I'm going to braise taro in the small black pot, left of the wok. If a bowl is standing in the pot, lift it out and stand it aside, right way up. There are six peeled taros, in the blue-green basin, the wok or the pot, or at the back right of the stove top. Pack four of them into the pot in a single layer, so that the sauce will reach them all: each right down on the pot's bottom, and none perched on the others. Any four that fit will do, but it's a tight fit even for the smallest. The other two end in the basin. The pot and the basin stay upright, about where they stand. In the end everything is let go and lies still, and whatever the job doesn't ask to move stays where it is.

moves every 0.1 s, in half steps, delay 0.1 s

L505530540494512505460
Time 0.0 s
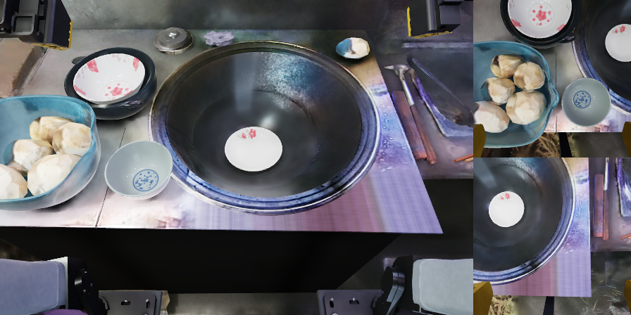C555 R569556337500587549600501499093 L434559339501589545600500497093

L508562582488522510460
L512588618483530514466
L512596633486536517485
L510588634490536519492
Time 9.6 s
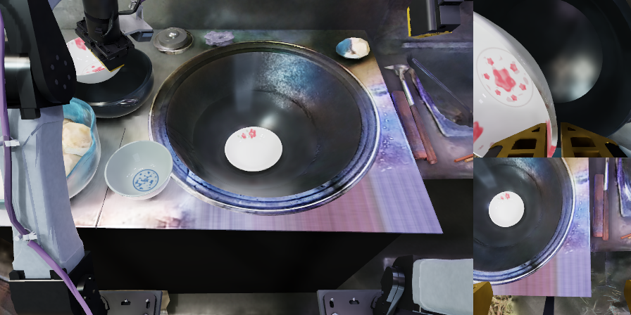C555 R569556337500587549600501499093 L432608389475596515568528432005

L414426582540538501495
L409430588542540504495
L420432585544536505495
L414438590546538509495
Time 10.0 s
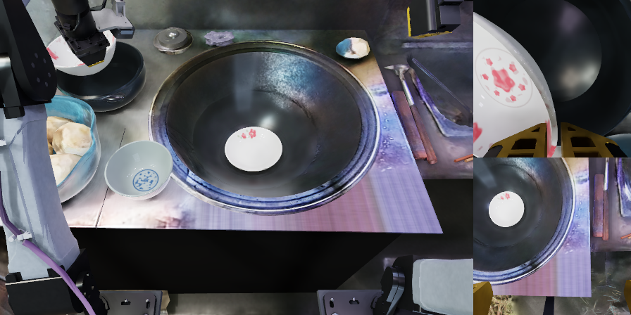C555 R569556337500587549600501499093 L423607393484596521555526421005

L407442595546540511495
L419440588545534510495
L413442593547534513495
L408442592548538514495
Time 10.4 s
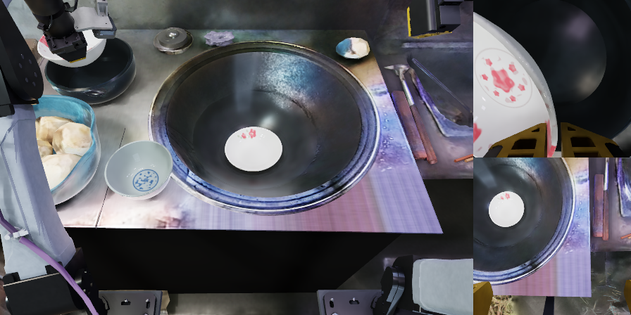C555 R569556337500587549600501499093 L413609399490595530540531414005

L421438584546532514495
L415442586547532516495
L411446584548534517495
L420446579545530517495
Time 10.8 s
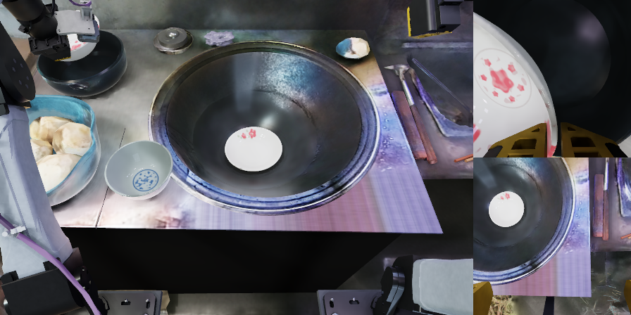C555 R569556337500587549600501499093 L404611405495592538524538411005

L425466575542524517495
L431486568537518516495
L446478558531510513495
L454492548525504511495
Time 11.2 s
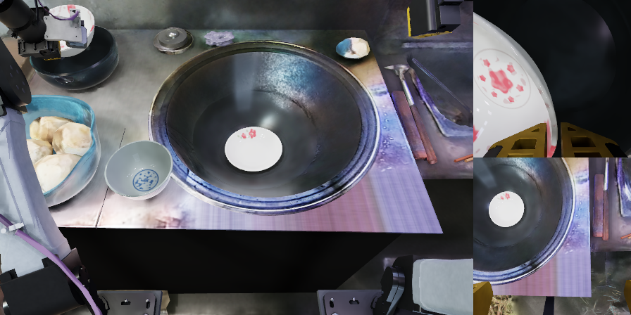C555 R569556337500587549600501499093 L396614411497589546510546412005

L464502538519500507495
L469510531514496504495
L471506524513496503495
L474512519508494501495
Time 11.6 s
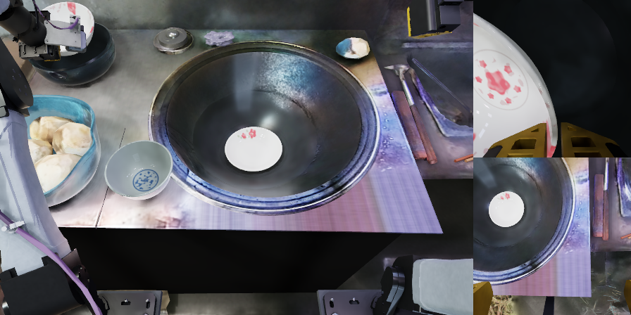C555 R569556337500587549600501499093 L393617414496586550506550414006

L475514513506494501495
L478516511504492499495
L476508509504492499495
L476502509507492499495
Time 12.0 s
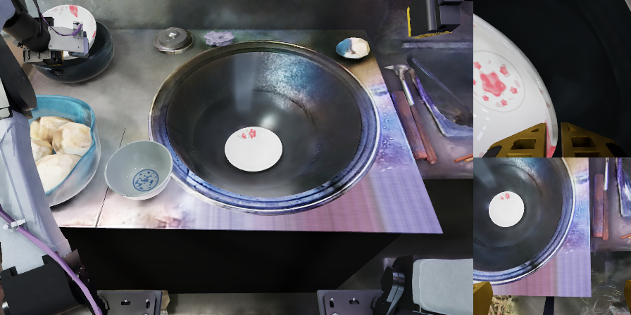C555 R569556337500587549600501499093 L393621415497587549505550413006

L500500500500500500495
L500500500
hold
hold
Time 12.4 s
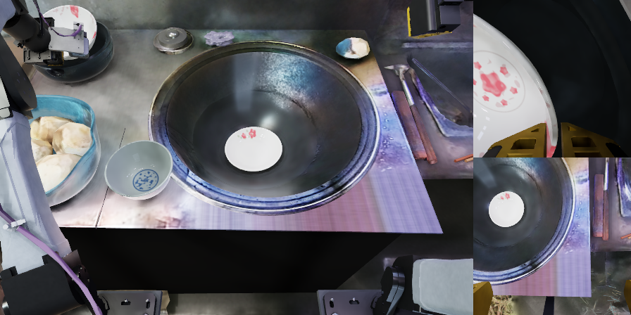C555 R569556337500587549600501499093 L393622415497587549504549413006

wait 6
L499492496
L501486492496498498495
L503482485493498498495
L505478481492498499495
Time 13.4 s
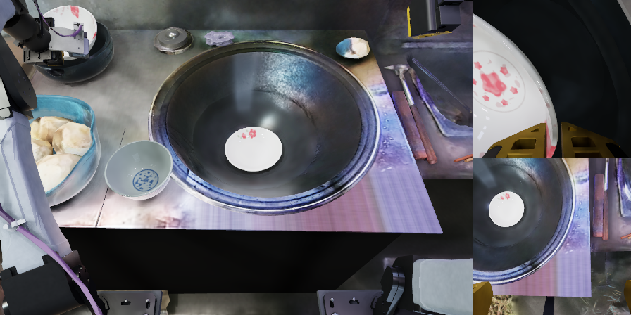C555 R569556337500587549600501499093 L393622415497587549504549413006

L506476476492498499495
L507474474492498499495
L507472471490498500495
L505472472490498500495
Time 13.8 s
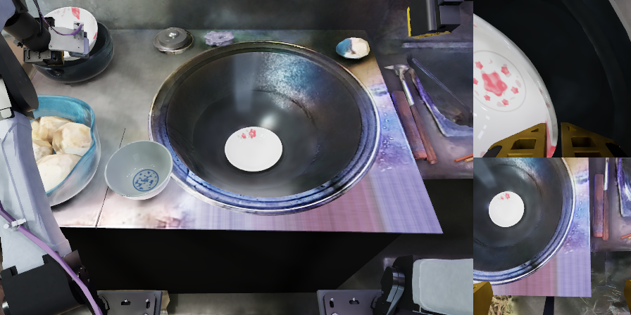C555 R569556337500587549600501499093 L394622415497588548504548412006

L505472472490498500495
L505472472492498499495
L504474476492498499495
L505474475492498499495
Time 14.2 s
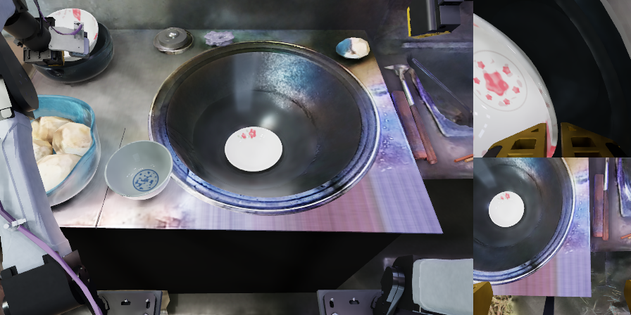C555 R569556337500587549600501499093 L394621414498588547504547412006

L504474476492498499495
L503478482
L503478485
L501480492
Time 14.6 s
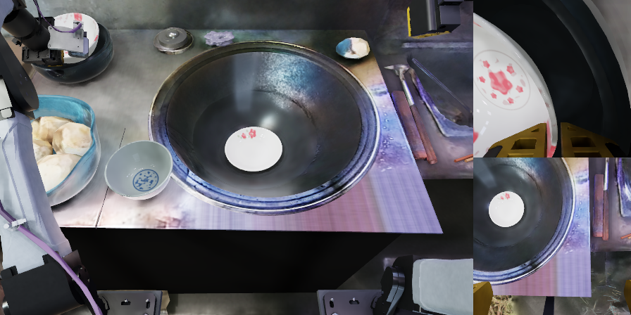C555 R569556337500587549600501499093 L395621412498590544504544410005

L501482492
L500482497
L498484504
L498486510508500501495
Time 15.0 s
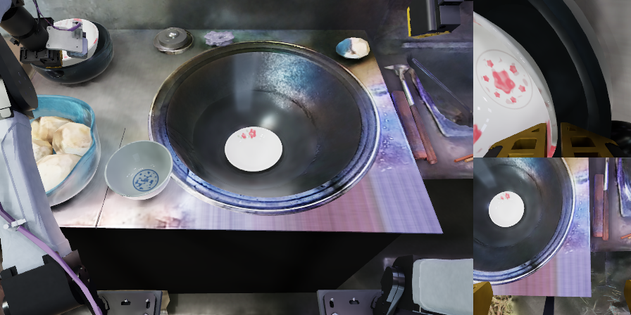C555 R569556337500587549600501499093 L395620410498591540505541409005

L497486513510500502495
L497488513510502502495
L496488517510502502495
L495490519510502502495
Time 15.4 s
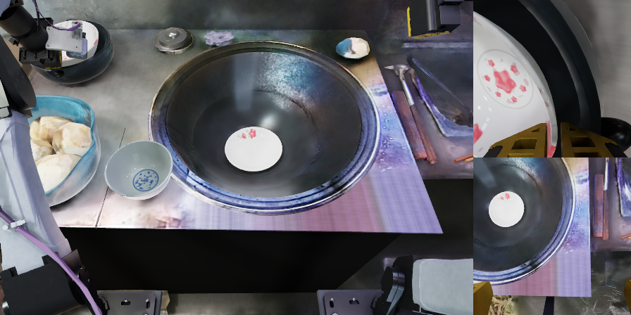C555 R569556337500587549600501499093 L395620409498592540506540408005

L495490519510502502495
L497490518510502502495
L496492517510502502495
L496492517508500501495
L497490515508500501495
L497490513506500501495
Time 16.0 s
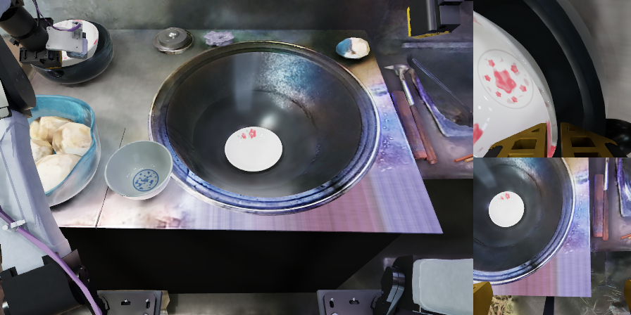C555 R569556337500587549600501499093 L395620409497591541506541409005

L497490513506500501495
L497490513506502501495
L497488513506500501514
L499486511506500501508
L498492507503500500505
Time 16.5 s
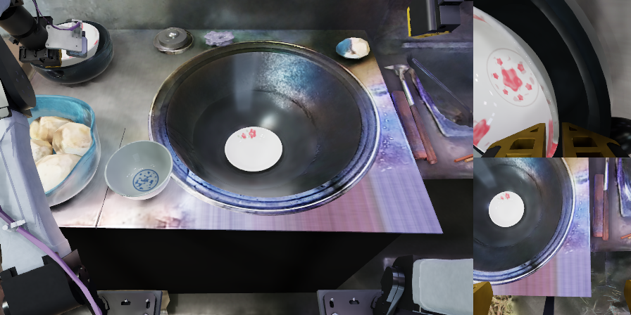C555 R569556337500587549600501499093 L395619410497591542505542410011

hold
L501484494503500500500
L501464486
L508450478504494499512
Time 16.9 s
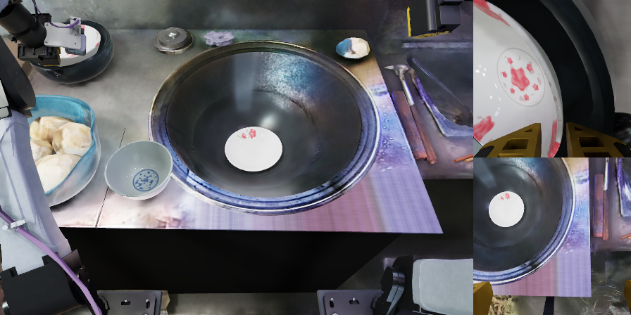C555 R569556337500587549600501499093 L394618410497590543505543410013

L513436471504490499513
L526452468499476493507
L539490462487466485500
L549536459478456479500
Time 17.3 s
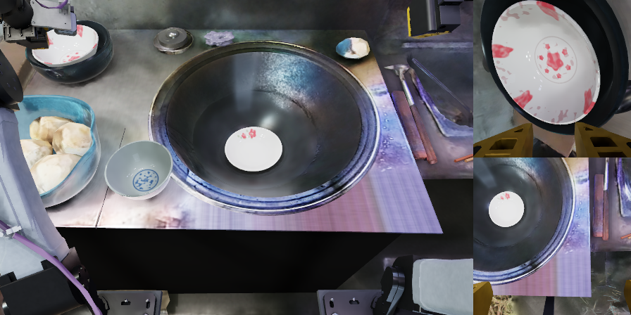C555 R569556337500587549600501499093 L394602411493584553509554416025

L557564456471452477500
L557566453469452479500
L547550456475454482500
L533536455477458485500
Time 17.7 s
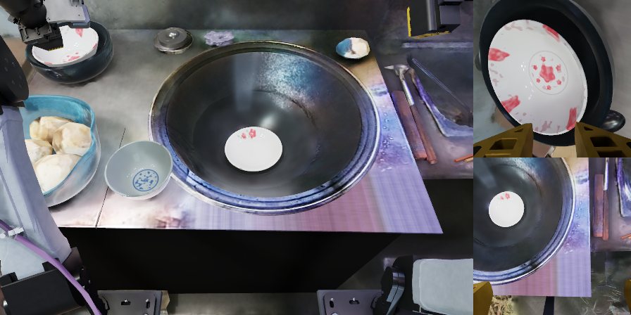C555 R569556337500587549600501499093 L402604410492587550530549418025

L520530455478468492500
L518534456478472492500
L523540455476474494500
L528544453475474492500
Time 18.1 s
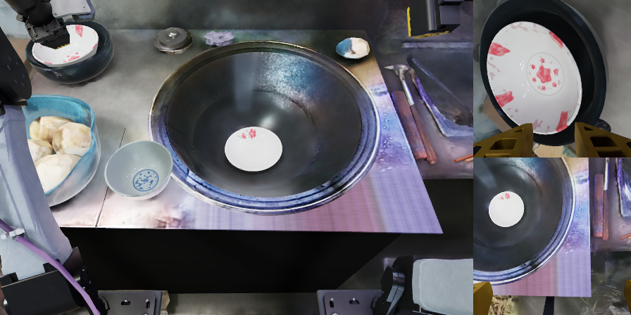C555 R569556337500587549600501499093 L404603410490587549543548424025

L531542453475474492500
L528540456475478495500
L520538455476482496500
L514540454476488499500
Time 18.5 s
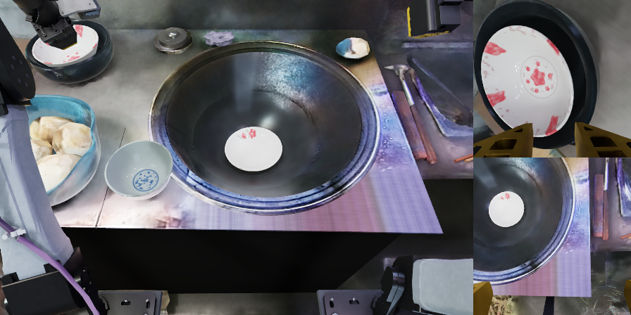C555 R569556337500587549600501499093 L407603410489587548551546428025

L510540453476490499500
L511540454474492500500
L510540455474494500500
L511540457474496500500
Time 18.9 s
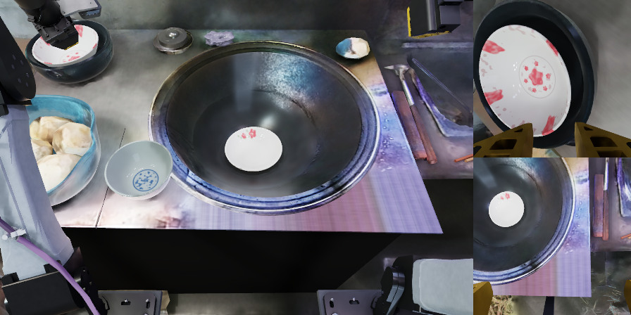C555 R569556337500587549600501499093 L407603409489587547554545429025

L512538459476496499500
L510532465480498498500
L505522475486498499500
L501510486492500499500
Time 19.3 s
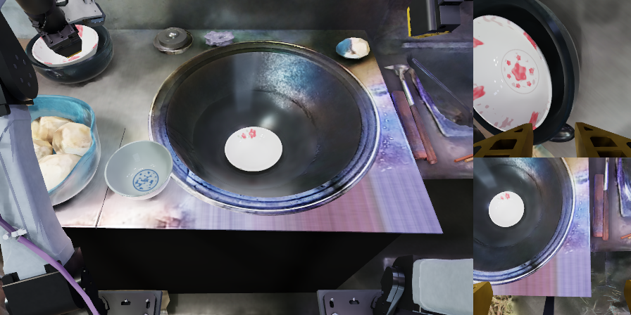C555 R569556337500587549600501499093 L408607405488591540555540426025

L499504493
hold
hold
L498500504
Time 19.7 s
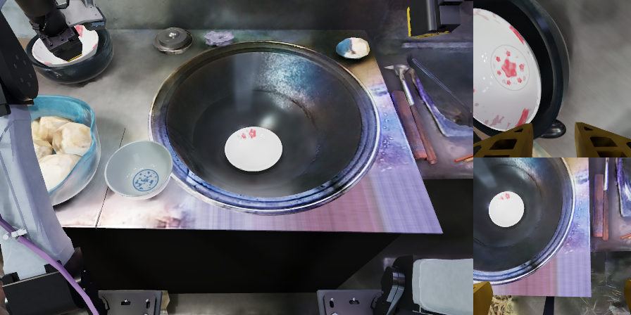C555 R569556337500587549600501499093 L409608403488592537555537425025

L498500504
L498500504
L498500504
L498500504
L498500504
L498500504
L498500504
L498500504
L498500504
L498500504
L500500503
L499520508500500500495
L500538513497502500495
L497554515
L497566518494502499500
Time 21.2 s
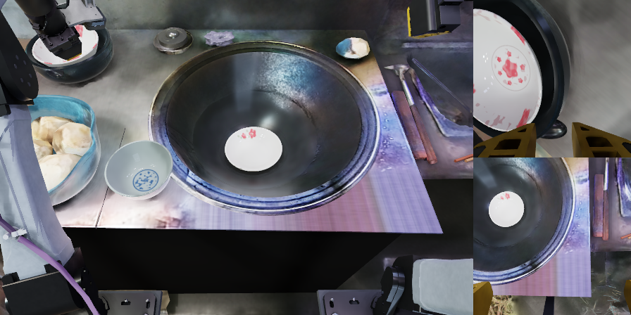C555 R569556337500587549600501499093 L408608404488592537555538425021

L499560514493500498500
L497556513493500498500
L496546514
L496542514
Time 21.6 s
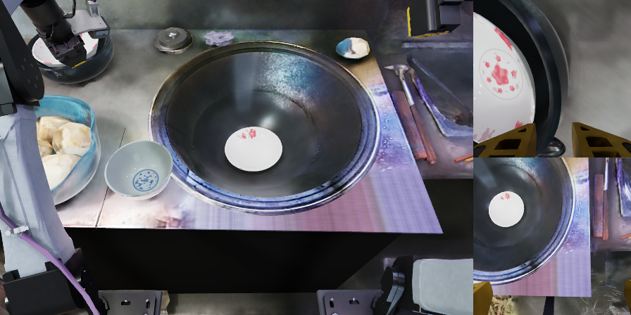C555 R569556337500587549600501499093 L408614405488593535555535424021

L498538510
L498538510496500501500
L496538511
L496542511
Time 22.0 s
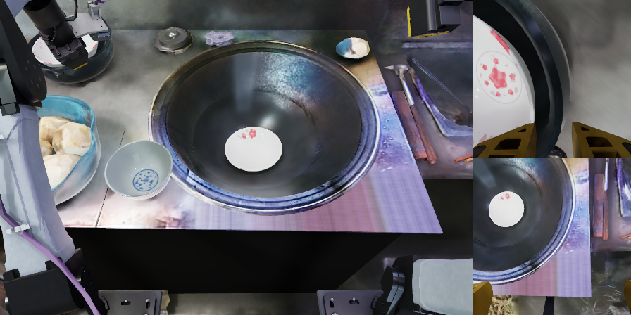C555 R569556337500587549600501499093 L408616406488593535555535424021

L498546507493500498500
L498542507493500498500
L499536506
L500534500
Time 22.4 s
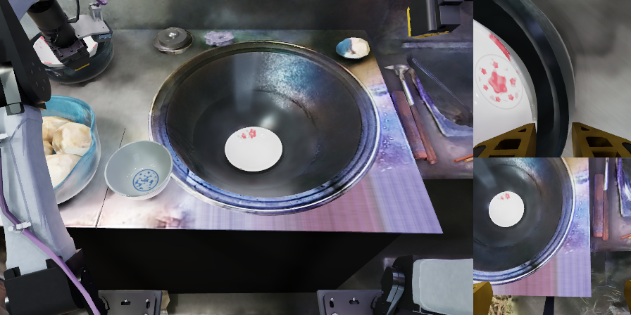C555 R569556337500587549600501499093 L407618408489593535555535424021

L500534500
L500534500
L500534500
L500532500
L500530500
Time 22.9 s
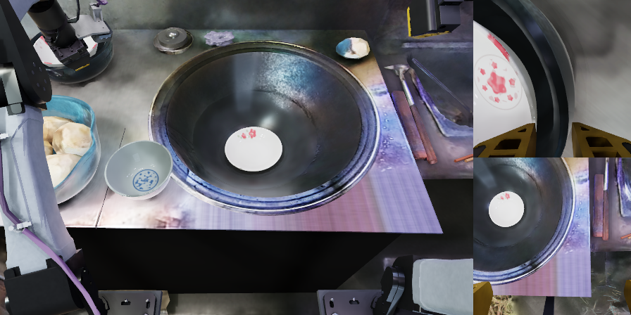C555 R569556337500587549600501499093 L407619408489593534555534424021

L500518500
hold
L500492503
L500492503
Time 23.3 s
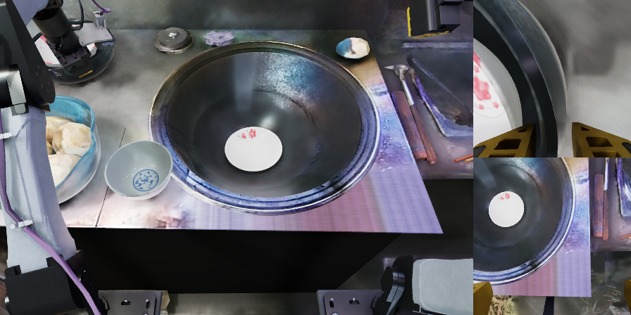C555 R569556337500587549600501499093 L408623407489594531555532423021

L500492503
L500492503
L500492503
L500492503
L500492503
L500494503
L500494503
L500494503
L498494501
L498494501
L500494500
L500494500
L500494500
L500494500
L500494500503500500479
L500494500503500500479
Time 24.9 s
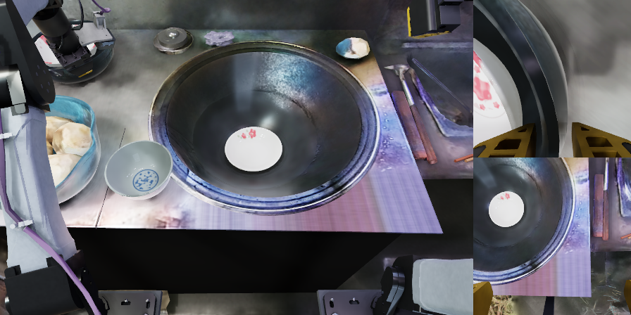C555 R569556337500587549600501499093 L407623408489594532555532423020

L500496500503500500482
L500496500503500500482
L500496500503500500482
L500496500
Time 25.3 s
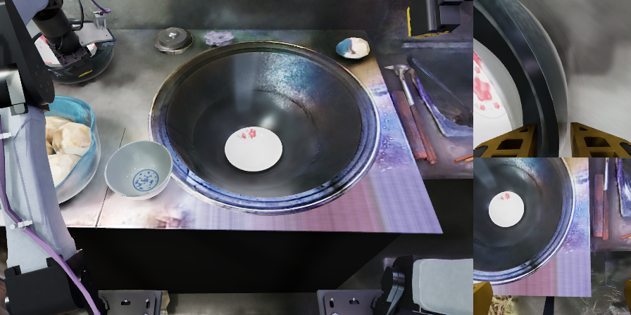C555 R569556337500587549600501499093 L408623408489594532555532423019

L500496500
L498496501
L498496501
L501496502
L501496502
L500496500
L498496501
L498496501
L500496500
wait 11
L510494497500498500490
L521492491500496500490
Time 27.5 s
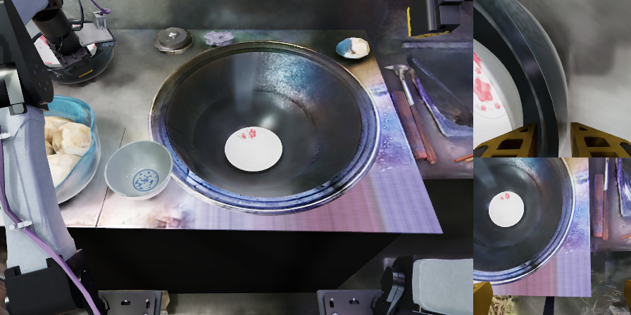C555 R569556337500587549600501499093 L408623408489594533555533423019

L537492479499492498490
L555492470497490500490
L567492465497488500490
L574492464499490498490
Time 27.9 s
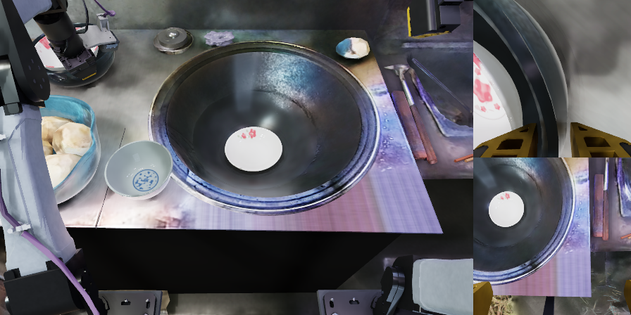C555 R569556337500587549600501499093 L411623404488594532558533425019

L574490467500490500490
L574490470503490500490
L572490474503490500490
L572490474504490502490
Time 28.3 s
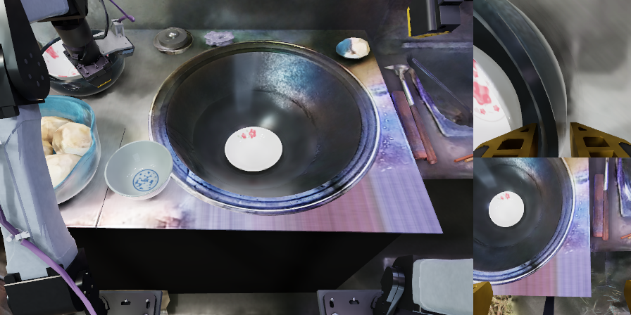C555 R569556337500587549600501499093 L421623397486595529562531428018

L569490477504490502490
L566490476505490503490
L563490479505488503490
L560490479505488503490
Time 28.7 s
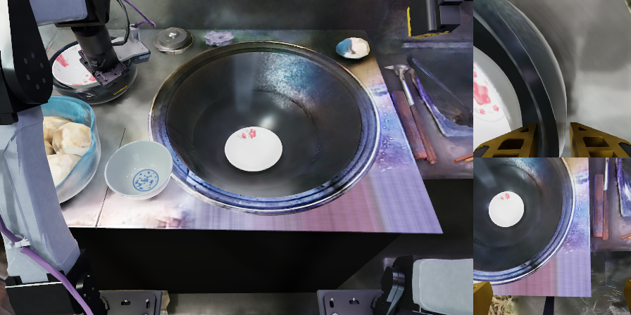C555 R569556337500587549600501499093 L431623390486595528566530431018

L557490478505488503490
L550490479505488503490
L540490485505490503490
L534492490507490505490
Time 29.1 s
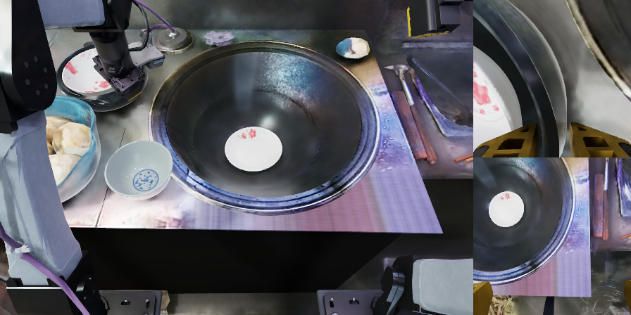C555 R569556337500587549600501499093 L440623385484595527569530434018

L526492494507492505490
L525492495507492505490
L520492496505494506490
L517492499505494506490
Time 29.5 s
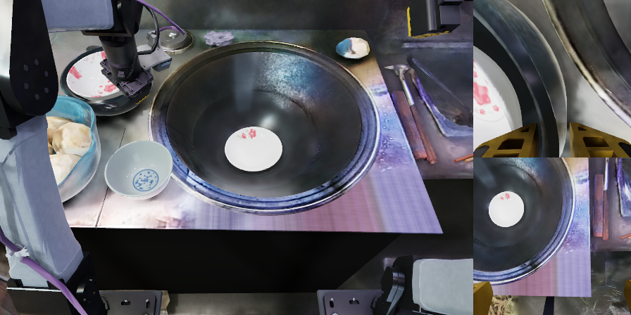C555 R569556337500587549600501499093 L444623383484595527571530437018

L517494499505494506490
L517494499505496506490
L519496497505496506490
L516496500505496506490
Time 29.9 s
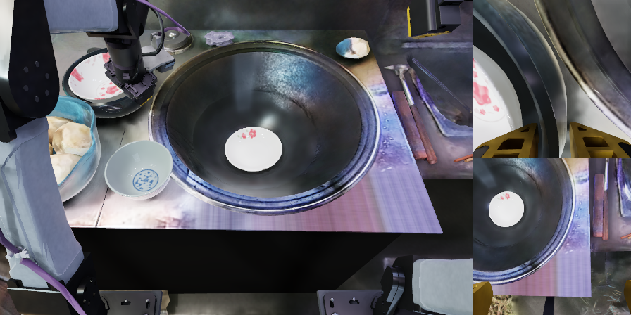C555 R569556337500587549600501499093 L446623381483595527573530439018

L510496502504498507490
L507496505502498506490
L505496506502498506490
L505496506502498506490
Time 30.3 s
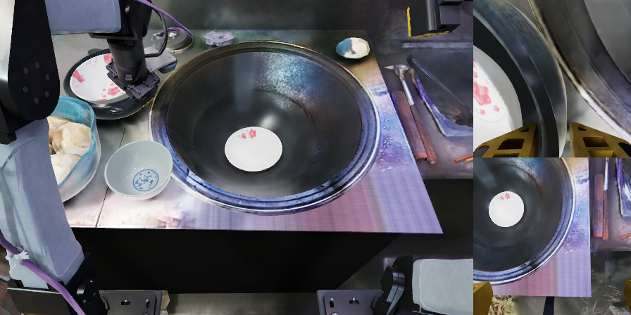C555 R569556337500587549600501499093 L447623381483595527573531439018

L505496506502498506490
L504496507502500506490
L501496507502500506490
L496496508502502506490
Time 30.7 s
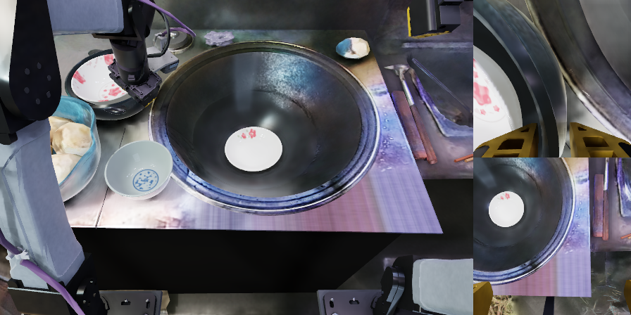C555 R569556337500587549600501499093 L448623380482595527574531440018

L495496509502502506490
L492496509502502506490
L492496509502502506490
L494500508502502506490
L495502507502502506490
L495502507502502506514
L495502507502502506507
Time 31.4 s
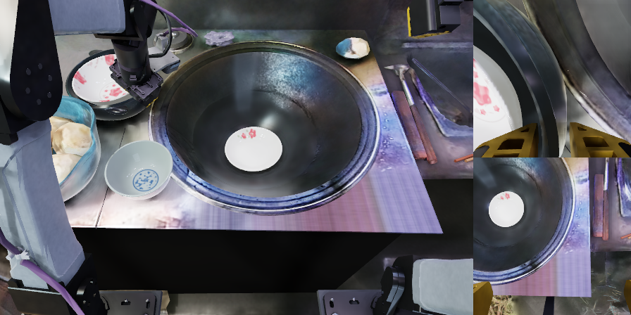C555 R569556337500587549600501499093 L448623380482595527574531441018

L495502507504502505505
L495512494
L497518487494498492500
L497518487494498492500
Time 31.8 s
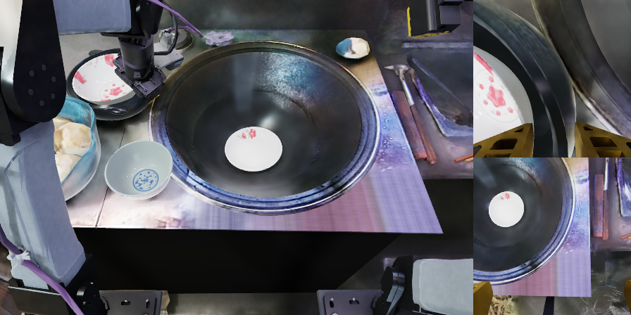C555 R569556337500587549600501499093 L449621383478592532571538440025

L497518487494498492500
L500498482498500491500
L504478476502500493500
L504458476503502495505
L508442478504502492505
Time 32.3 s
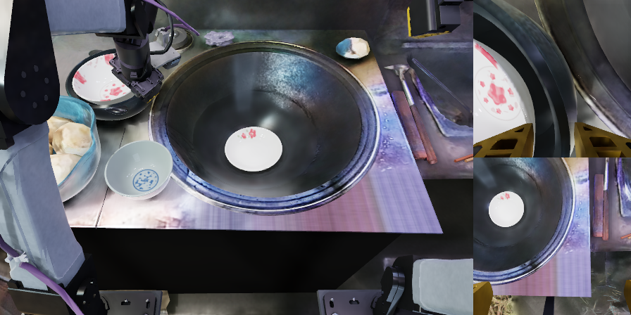C555 R569556337500587549600501499093 L448619382480592533572537441025

L493432495492502484500
L476424509480500475500
L464424519468500467500
L468448511457502463500
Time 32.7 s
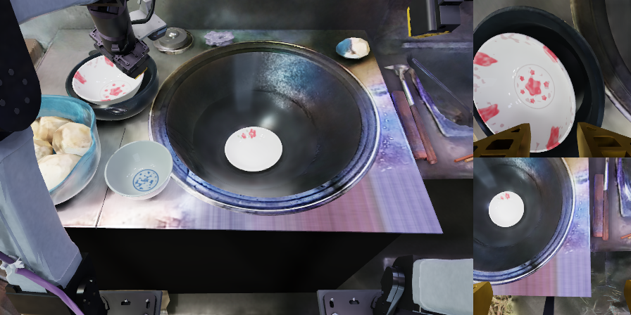C555 R569556337500587549600501499093 L443601388484590541576538447029

L497512474449508470500
L522554445447512477500
L539568434452512483500
L539554450463510487500
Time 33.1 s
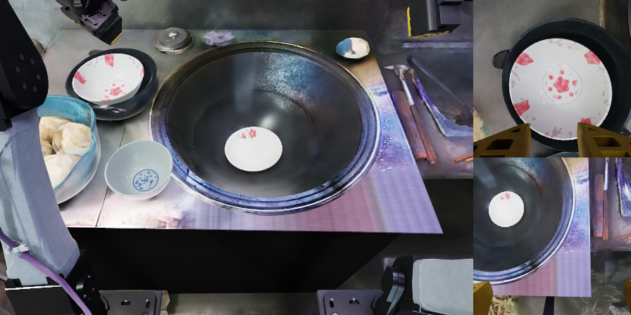C555 R569556337500587549600501499093 L436593392492594534580527446029

L536544468473508489500
L534538475478508489500
L529536479481506493500
L523524481485504494500
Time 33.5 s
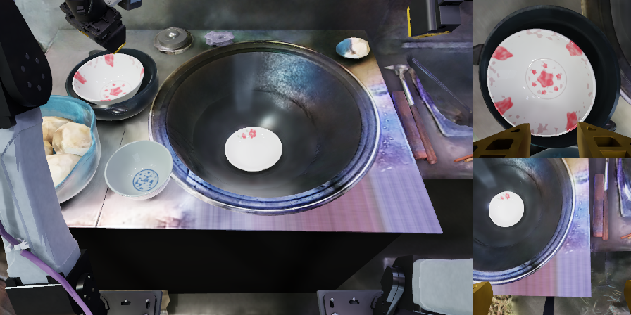C555 R569556337500587549600501499093 L438597390496596527579519442029

L514512486490502498500
L505502493
L499496498
L497498500
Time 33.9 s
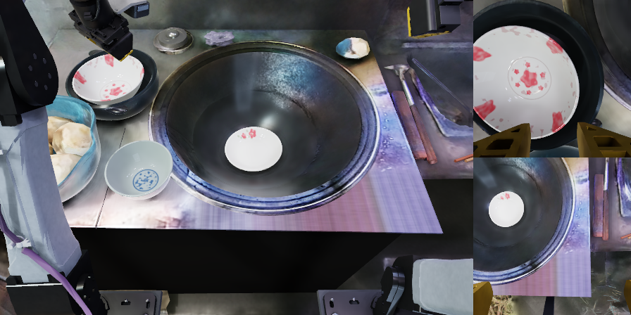C555 R569556337500587549600501499093 L441599387499598521579514440029

L497498503
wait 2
L509526498494494499491
L522550495487490497491
L528574493482486497494
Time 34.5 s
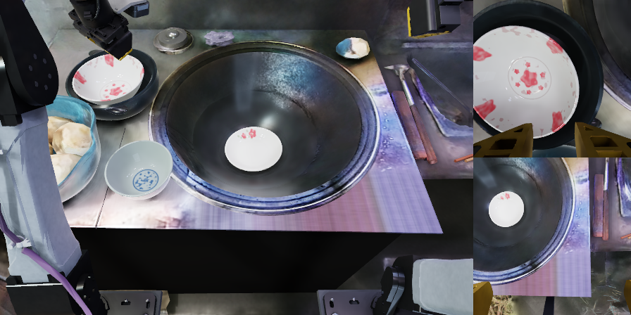C555 R569556337500587549600501499093 L441599388499598521579514440023

L528586490478482495500
L517572489482484497500
L507562489483486498500
L502552490486490499500
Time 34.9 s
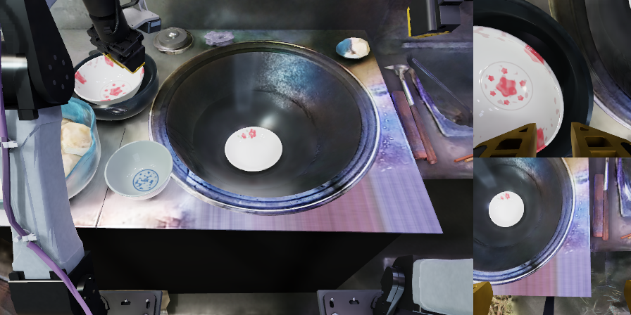C555 R569556337500587549600501499093 L445609387499599512582508444020

L502550490487492500500
L504538492490494500500
L502530493493496501500
L499528493493496501500
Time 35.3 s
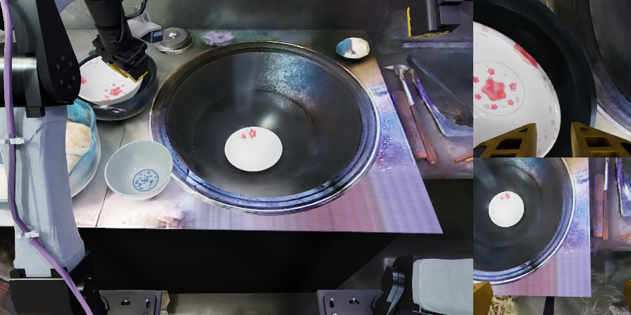C555 R569556337500587549600501499093 L445615387499600508584505446020

L498532494493496501500
L496534495492496499500
L496536495492496499500
L495532497493496501500
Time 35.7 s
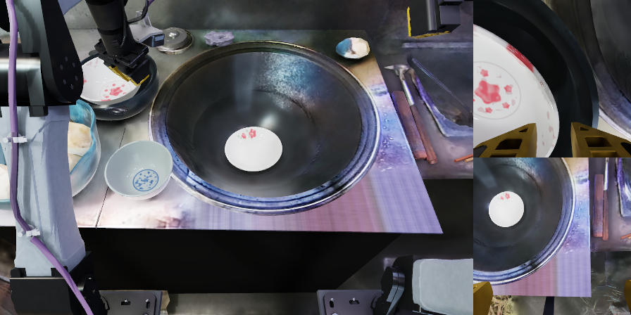C555 R569556337500587549600501499093 L445618386499600505584504446020

L495522497
L496512498
L494508499
L494508499
